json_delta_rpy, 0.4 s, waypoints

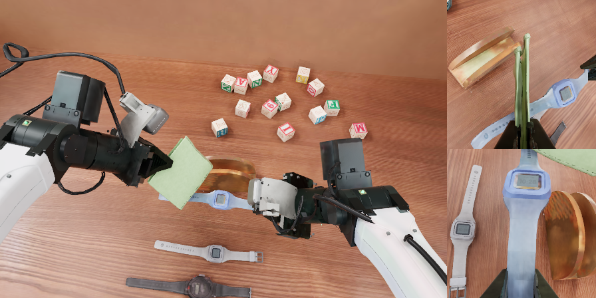R 304 -72 150, 19 70 -69, 97 -2 25, 16. L 338 102 218, 28 -67 -69, -55 -70 46, 5. Camera 40 -17 805, 50 3 -87, 10 -99 2

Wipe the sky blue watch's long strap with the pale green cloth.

{"right": {"position": {"x": 0.2, "y": -0.1, "z": -0.2}, "rotation": {"roll": 0.1, "pitch": -0.1, "yaw": 0.0}, "grip": 0.00}, "left": {"position": {"x": -3.3, "y": 50.4, "z": -37.0}, "rotation": {"roll": -0.1, "pitch": 1.0, "yaw": -2.4}, "grip": 0.00}}
